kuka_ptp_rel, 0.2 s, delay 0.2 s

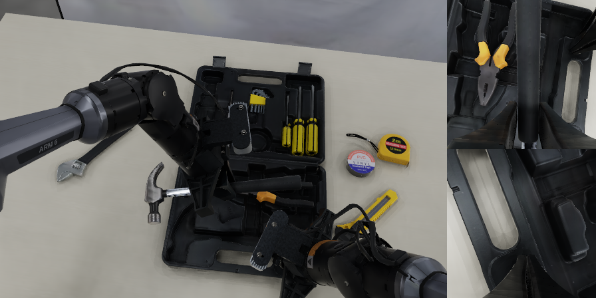R joints 37 97 -34 8 8 -36, 222 -66 40, 30 30 -91, 92 -34 19, 0. L joints -30 103 -69 -32 53 68, 290 43 127, -2 -46 -89, -97 -19 12, 17. Camera -7 -2 715, 52 9 -85, 17 -99 0

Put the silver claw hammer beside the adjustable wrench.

R: PTP_REL {A1 -0.06, A2 -2.31, A3 0.33, A4 -0.21, A5 0.32, A6 -0.03}
L: PTP_REL {A1 4.50, A2 -1.42, A3 1.81, A4 0.19, A5 0.21, A6 -0.02}
L: GRIP(0.0)
